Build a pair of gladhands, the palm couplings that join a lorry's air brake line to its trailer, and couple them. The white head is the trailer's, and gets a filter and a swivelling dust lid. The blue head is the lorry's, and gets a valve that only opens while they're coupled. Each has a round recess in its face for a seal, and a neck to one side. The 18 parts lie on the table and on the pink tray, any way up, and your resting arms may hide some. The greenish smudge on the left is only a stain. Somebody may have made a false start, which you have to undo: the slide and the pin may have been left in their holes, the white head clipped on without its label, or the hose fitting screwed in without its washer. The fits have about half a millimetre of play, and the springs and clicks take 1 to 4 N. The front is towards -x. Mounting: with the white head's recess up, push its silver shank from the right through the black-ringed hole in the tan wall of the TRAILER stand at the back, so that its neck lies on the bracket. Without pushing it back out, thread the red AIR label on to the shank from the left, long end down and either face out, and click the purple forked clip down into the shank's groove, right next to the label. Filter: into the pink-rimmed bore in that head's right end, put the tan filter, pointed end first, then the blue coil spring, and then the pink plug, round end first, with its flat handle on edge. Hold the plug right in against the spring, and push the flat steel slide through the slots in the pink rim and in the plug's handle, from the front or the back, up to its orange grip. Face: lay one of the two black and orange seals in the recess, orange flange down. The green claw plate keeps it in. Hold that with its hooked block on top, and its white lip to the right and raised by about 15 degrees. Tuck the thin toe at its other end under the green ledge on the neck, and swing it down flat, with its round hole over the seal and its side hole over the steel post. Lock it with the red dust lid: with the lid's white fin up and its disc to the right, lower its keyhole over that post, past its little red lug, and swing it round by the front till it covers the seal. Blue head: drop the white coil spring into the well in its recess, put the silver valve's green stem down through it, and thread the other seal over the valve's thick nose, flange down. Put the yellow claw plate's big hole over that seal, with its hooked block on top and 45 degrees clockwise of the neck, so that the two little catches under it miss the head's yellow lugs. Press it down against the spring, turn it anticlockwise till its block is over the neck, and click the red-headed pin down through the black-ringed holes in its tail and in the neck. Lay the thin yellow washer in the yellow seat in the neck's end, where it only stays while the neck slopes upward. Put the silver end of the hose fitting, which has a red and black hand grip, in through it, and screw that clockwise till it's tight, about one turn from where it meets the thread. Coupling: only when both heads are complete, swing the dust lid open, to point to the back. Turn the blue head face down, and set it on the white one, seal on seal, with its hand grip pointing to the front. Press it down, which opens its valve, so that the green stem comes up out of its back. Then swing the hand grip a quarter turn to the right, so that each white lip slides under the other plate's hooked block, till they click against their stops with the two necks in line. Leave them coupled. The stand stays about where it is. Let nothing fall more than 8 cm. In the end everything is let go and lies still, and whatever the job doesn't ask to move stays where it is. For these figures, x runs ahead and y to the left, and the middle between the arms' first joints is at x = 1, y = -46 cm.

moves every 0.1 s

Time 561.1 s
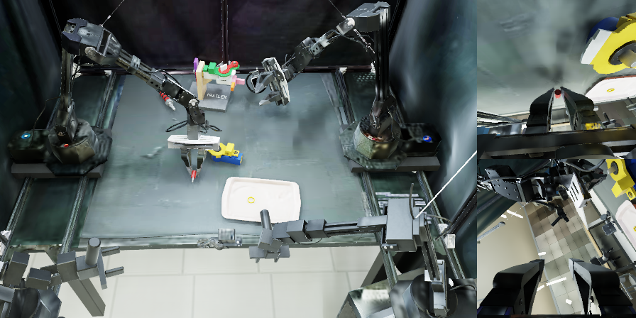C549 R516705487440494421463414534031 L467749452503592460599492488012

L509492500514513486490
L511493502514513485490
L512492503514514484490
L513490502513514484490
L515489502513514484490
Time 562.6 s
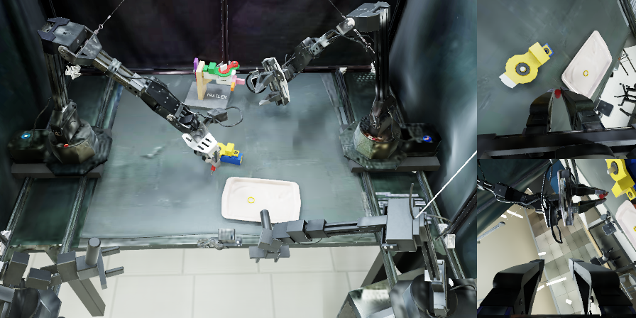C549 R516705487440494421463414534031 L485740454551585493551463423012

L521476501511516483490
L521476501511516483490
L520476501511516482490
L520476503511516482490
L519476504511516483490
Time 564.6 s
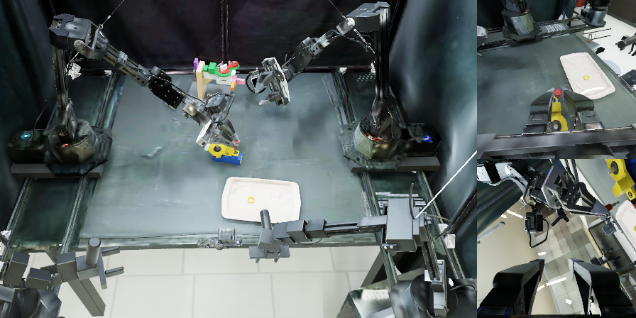C549 R516705487440494421463414534031 L500731466580552471467499406012

L501506507500500499490
L501505506
L501502505
L501500504
L502498504
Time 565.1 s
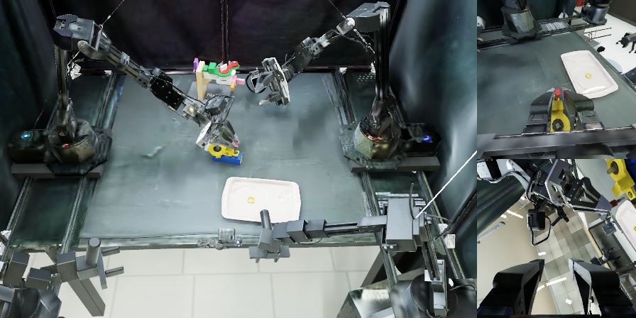C549 R516705487440494421463414534031 L500733467580552471467499406012

L501498503
L501498503
L502497503
L502497503
L502497503
L502497503
L502497503
L502497503
L502498502
L501498501
L501498500
L501498500
L501498500
L501498500
L501498500
L501498500
L501498500
L501498500
L501498500
L501498500
hold
L501498500
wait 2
L501501500
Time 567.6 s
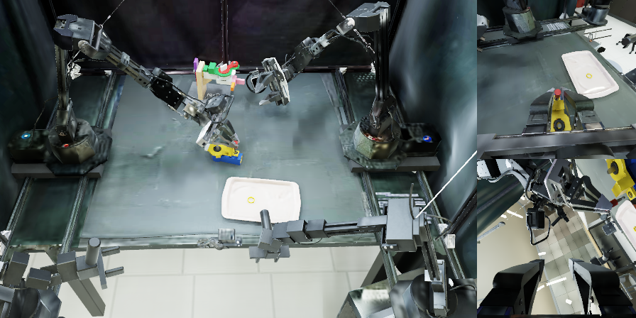C549 R516705487440494421463414534031 L500733468581551471467499405012

L501505500
L501507500
L500510500
L500508500
L499506500
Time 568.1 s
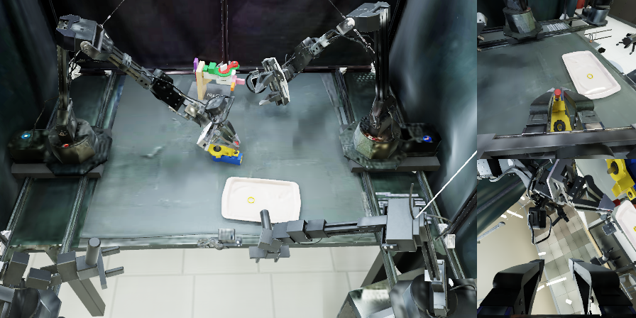C549 R516705487440494421463414534031 L500734468581551471468499405012

L499505500
L499504500
L499504500
L499505500
L499504500
L499505500
L499505500
L499505500
L499505500
L499505500
L499505500
L499505500
L499505500
L499505500
L499505500
L499505500
L499503500
L499504500
L499503500
L499503500
L499503500
L499503500
L499503500
L499503501
L499503500
L499502501
L499502501
L499502501
hold
L499502501
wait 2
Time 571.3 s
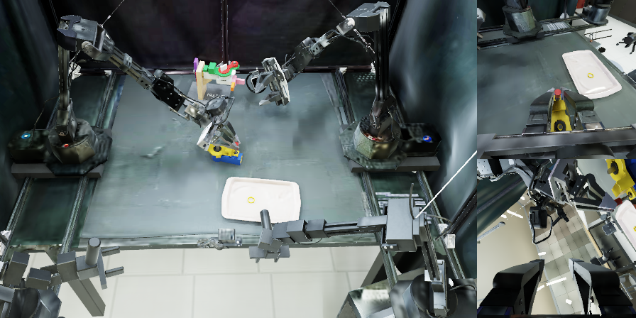C549 R516705487440494421463414534031 L500735468581551471468499405012

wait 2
L500502499
L500503499501500499490
L500504500
L499505500
L499505498
L499505499
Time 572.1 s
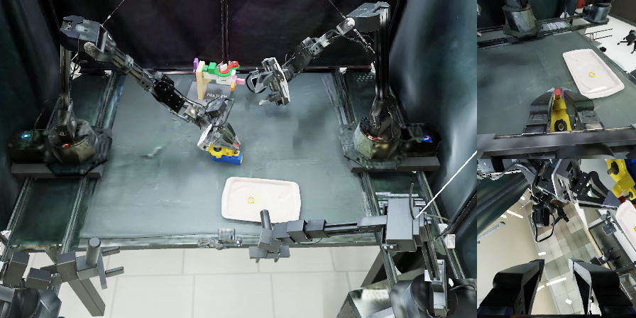C549 R516705487440494421463414534031 L500736468582550472468500405012

L499505500
L498505499
L499503499
hold
hold
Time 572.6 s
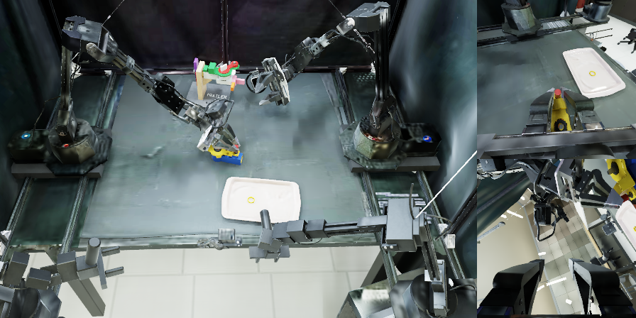C549 R516705487440494421463414534031 L500737468582550472468500405012

hold
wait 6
L500501500
L500503500
L500504500
L499505500
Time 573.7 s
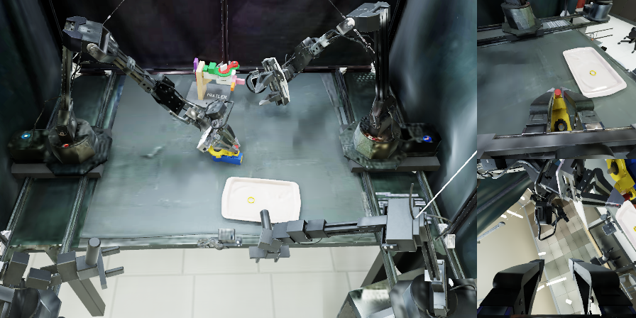C549 R516705487440494421463414534031 L500738468582550472468500405012

L499505500
L499506500
L500506501
L500506500
L500504500
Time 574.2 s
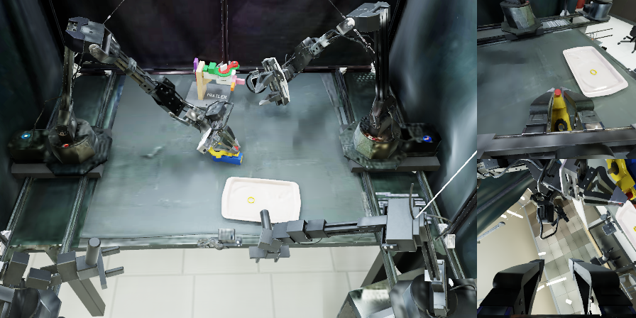C549 R516705487440494421463414534031 L500739468582550472468500405012

L500503500
L499503500
L499503500
L499503500
L499503501
L499503500
L499503500
L499503500
L499503500
L499503500
L499503501
L499503501
L499503500
L499503500
L499503500
L499502500
L499503500
L499503500
L499502500
L499502500
L499502501
L499503501
L499502500
L499503500
L499505500
L499506500
L499506500
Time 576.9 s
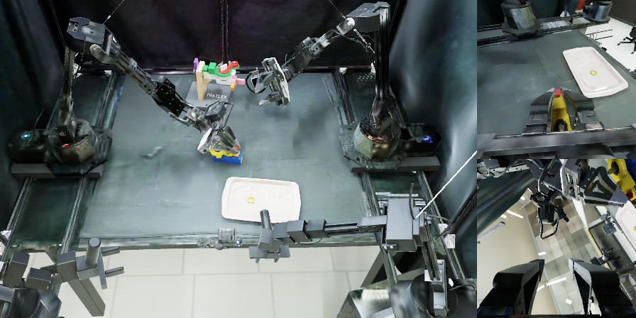C549 R516705487440494421463414534031 L500740468582549472468500405012

L499506500
L499506500
L499506500
L499506500
L498506501
L499505500
L498506500
L498506500
L498506500
L498506500
L498506500
L498506500
L498506500
L498505500
L498505500
L498506501
L498506500
L498506500
L498505500
L498503500
L498501500
L498501500500500501515
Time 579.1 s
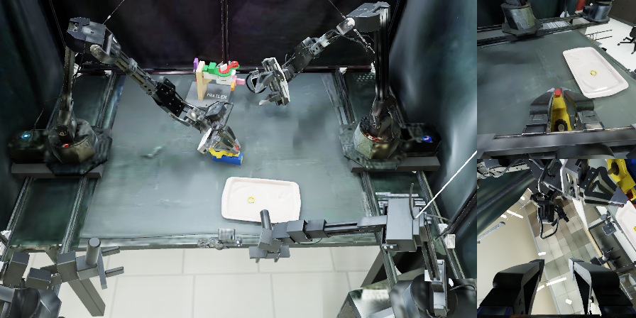C549 R516705487440494421463414534031 L500740468582549472468500405013

L498501500500500501515
L499501500500500501512
hold
hold
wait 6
L499495500
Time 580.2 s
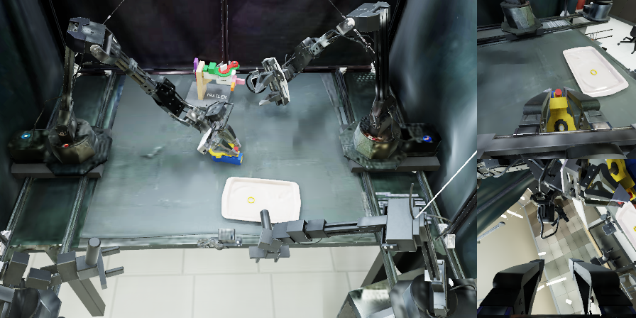C549 R516705487440494421463414534031 L500740468582550472468500405025

L499490500
L500486501
L501481500
L502474498501500498500
L503469496502500497500
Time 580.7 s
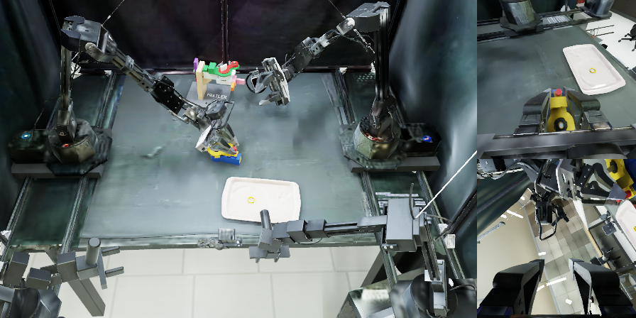C549 R516705487440494421463414534031 L499738468580554473468499405026

L503468489509498500528
L503469482515496503528
L502476482517495507516
L501482488516494509500
L499486498513493512500
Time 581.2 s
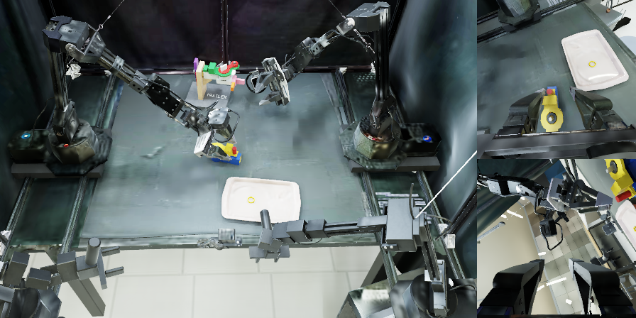C549 R516705487440494421463414534031 L496736463571570491471518406053

L498488504511493513500
L497489504505492516500
L497489504502493517500
L498490504499494518500
L498491505496495519500
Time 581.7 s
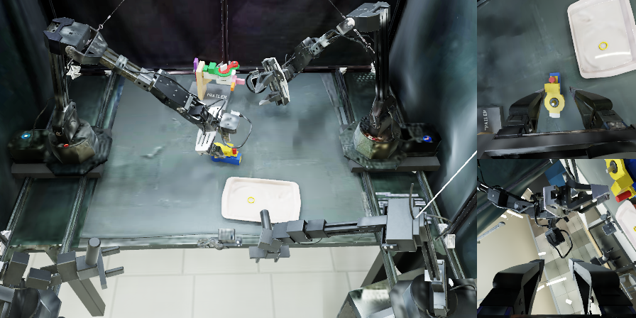C549 R516705487440494421463414534031 L491737466546588504473519406053

L501489507493496519500
L503487511490497518500
L507490511491497511500
L510493508494497504500
L512494504496498499500
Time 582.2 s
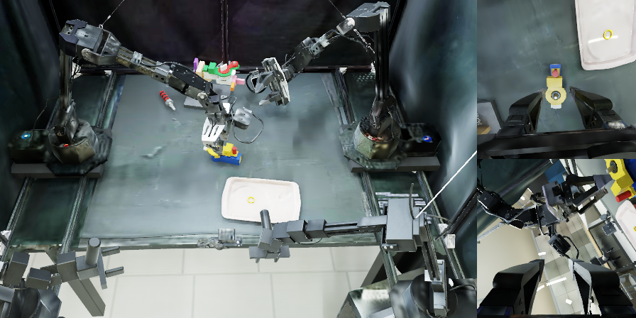C549 R516705487440494421463414534031 L490738469524597496473503404053

L512495503497499498500
L512494504497499498500
L512495506497499498500
L511492505498499497500
L510490503499499497500
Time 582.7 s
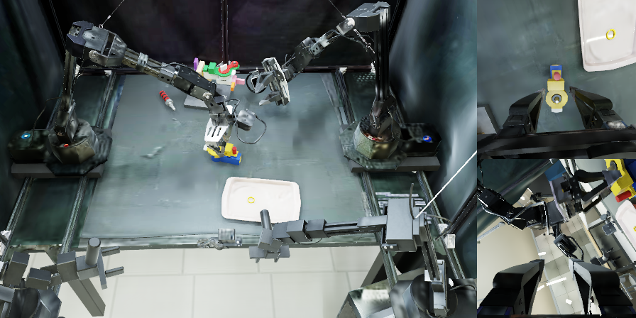C549 R516705487440494421463414534031 L491741470521598493473499404053

L510488502500499496500
L510487501500500496500
L509487501500499496500
L509488501500499496500
L509488501500500496500
L510487501500500495500
L509487501500499496500
L510487501500499495500
L509487501500500496500
L509487500500500496500
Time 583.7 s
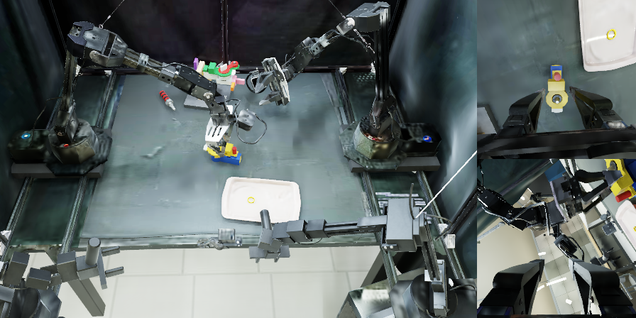C549 R516705487440494421463414534031 L491741470520598493473499404053

L509487501500499496500
L509488501499499495500
L509488501500499495500
L509488501500500496500
L508488502500500496500
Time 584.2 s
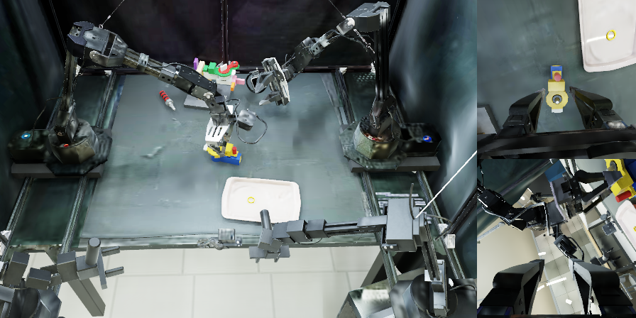C549 R516705487440494421463414534031 L491741470520598493473499404053

L508488501500499496500
L516478502500499496500
L523467503500499496500
L519472502500500495500
L511483502500499495500
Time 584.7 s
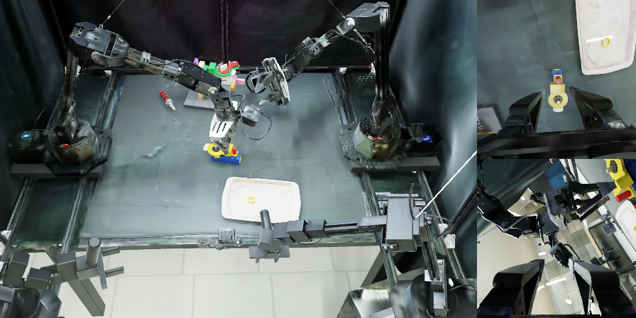C549 R516705487440494421463414534031 L494736470520598493473499404053

L506490501500499496500
L504493502500499496500
L502494501500499496500
L501495501500499496500
L501495501500499496500
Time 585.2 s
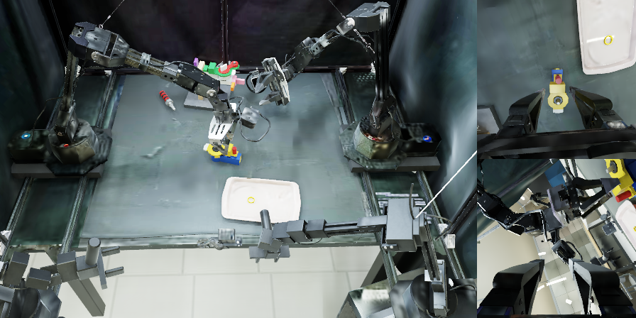C549 R516705487440494421463414534031 L493739470521598493473499404053

L502493501500499496500
L503490501500499496500
L504488501500500496500
L505487501500499496500
L506486501499499496500
L506486501500499496500
L506486501500499496500
L506486502500499496500
L506486501500499495500
L506486501500499495500
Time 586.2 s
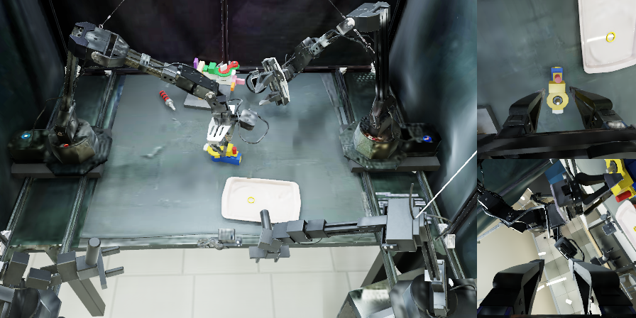C549 R516705487440494421463414534031 L492740470520598493473499404053

L506486501500499496500
L507485501500499496500
L506485501500499496500
L507485501499499495500
L507485501499499495500
L507485502500499495500
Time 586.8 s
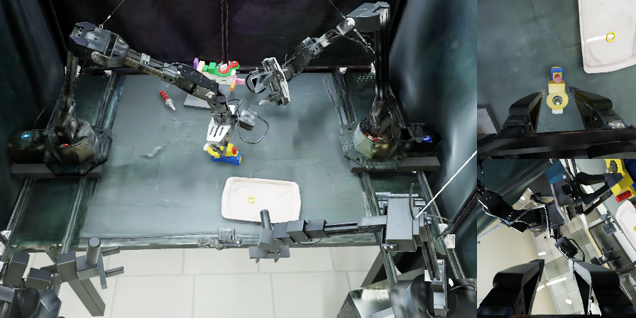C549 R516705487440494421463414534031 L492741470520598493473499404053

L506485501500499496500
L507485502500499495500
L507485501500500495500
L507485501500500495500
L507485502500499496500
L507485502500499496500
L506485502500499496500
L507485501500500495500
L507485501500500495500
L514472502500499495500
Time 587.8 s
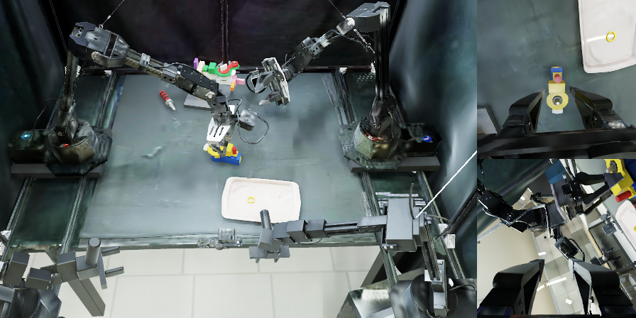C549 R516705487440494421463414534031 L492740470520598493473499404053

L519459503500499495500
L517465502500499495500
L511478502500499495500
L507487502500499495500
L506490503500499495500
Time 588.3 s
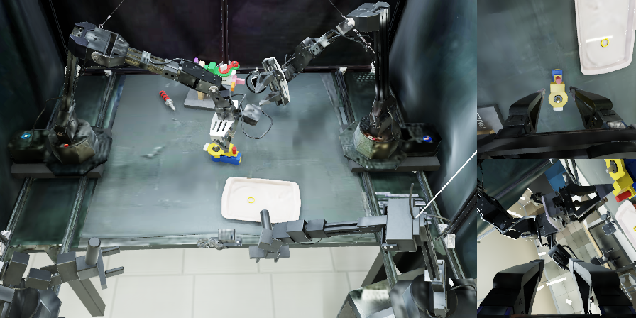C549 R516705487440494421463414534031 L495736470520598493473499404053

L504493502500499495500
L502495501500499496500
L501495501500499496500
L501494501499499496500
L503491502500499496500
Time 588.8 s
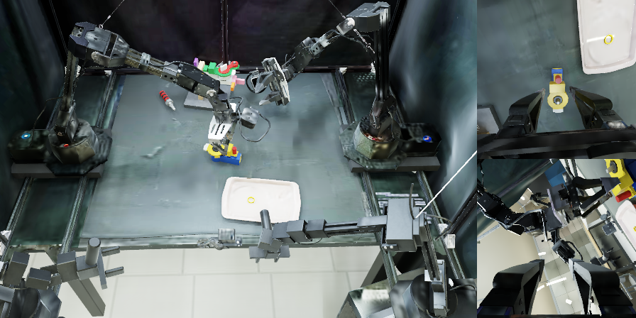C549 R516705487440494421463414534031 L493739470520598493473499404053

L505488501500499496500
L506487501500499495500
L506487502500499496500
L505487502500499496500
L506486502500499496500
L506486502500499496500
L506486501500499496500
L506486502500499496500
L506486502500499495500
L506486501499499495500
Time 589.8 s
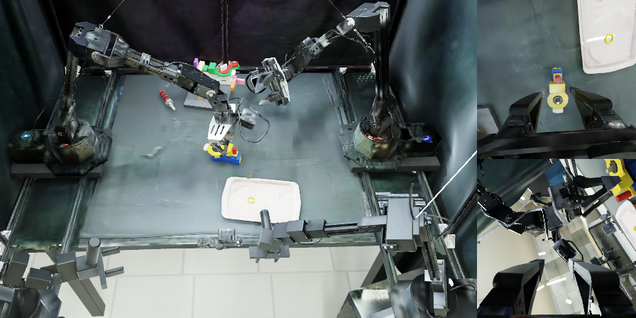C549 R516705487440494421463414534031 L493739470520598493473499404053

L506486501500499496500
L506485501500499496500
L506485501500500496500
L507485502500499495500
L507485502499499495500
L507485502500499495500
L506485502500499496500
L506485501500499496500
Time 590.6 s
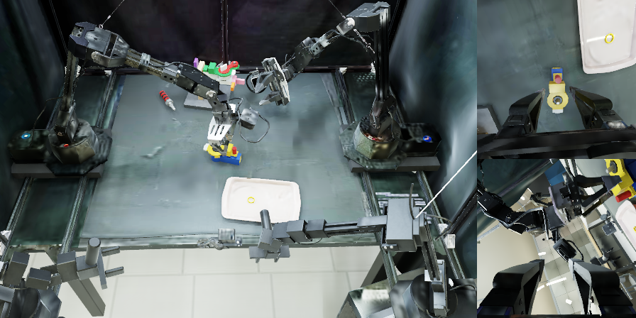C549 R516705487440494421463414534031 L493739470520598493473499404053

L506485501500499496500
L507485501500499495500
L507485502500499495500
L507491501500499495500
L506497501500499496500
L506501500500500496500
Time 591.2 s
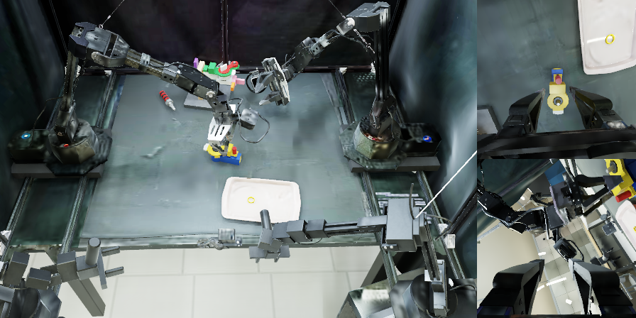C549 R516705487440494421463414534031 L493740470521597493473499404053

L505503501500500497500
L505502500500499497500
L504498500499500497500
L504497500500500497500
L505498500500500497500
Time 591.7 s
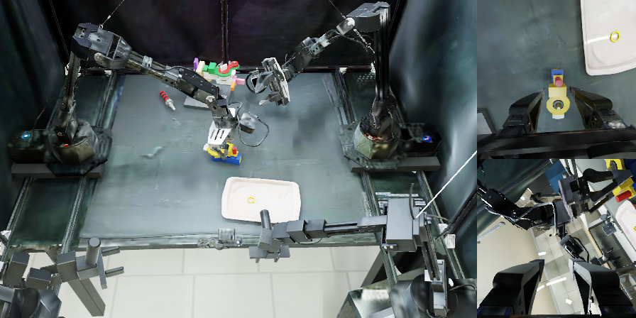C549 R516705487440494421463414534031 L493744470521597493473499404053

L504500501500499497500
L505500500500499497500
L505498499500500497500
L505494500500500497500
L505492500500499497500
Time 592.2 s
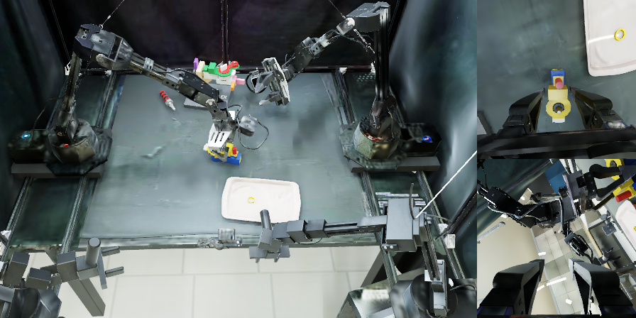C549 R516705487440494421463414534031 L493746470521597493473499404053

L505492500500499497500
L505492500500500497500
L505492501500499497500
L505492500499499497500
L505492500500500497500
L505492500500500497500
L505491500500499497500
L505491500500499497500
L505491500500500497500
L505491501500499497500
L505491501499499497500
L505491500500500497500
L505491500500500497500
L505491500500499497500
L508486499500499497500
L511482499500500497500
L511482499500499496500
L511485499500499496500
L510486499499499496500
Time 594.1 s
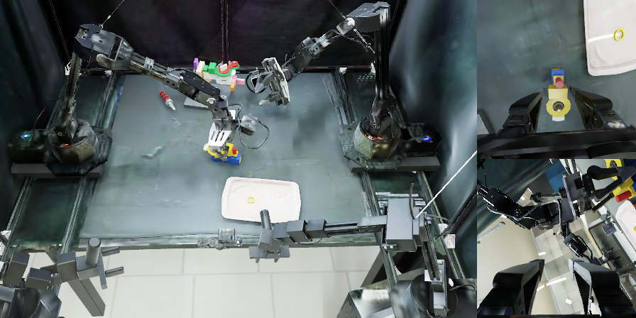C549 R516705487440494421463414534031 L493745470520598493473499404053

L510486499499500495500
L510486500500500495500
L509487500500500496500
L509487499500500496500
L509487500500500496500
L510487500500500495500
L510486500500500495500
L510487500500500495500
L509487500500500496500
L509487500500500496500
L509487500500500496500
L510487500500500495500
L510486500500500495500
L510487500500500495500
L509487500500500496500
L509487500500500496500
L509487500500500496460
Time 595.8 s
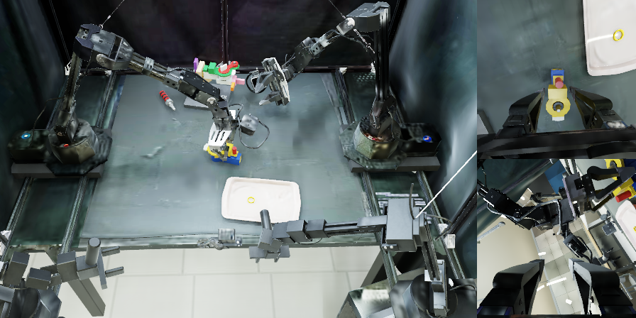C549 R516705487440494421463414534031 L493745470520598493473499404047

L510487500500500495460
L510486500500500495460
L510487500500500495467
L509487500500500496467
L509487500500500496467
L509487500500500496490
L510486500500500495490
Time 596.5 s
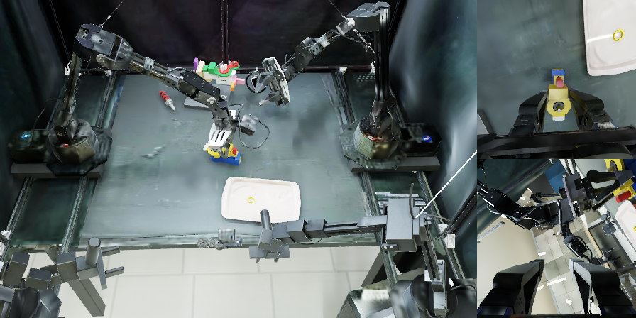C549 R516705487440494421463414534031 L493745470520598493473499404034

L510486500500500495490
L509488500500500496490
L509487500500500496490
L508489500500500496490
L507489500500500496490
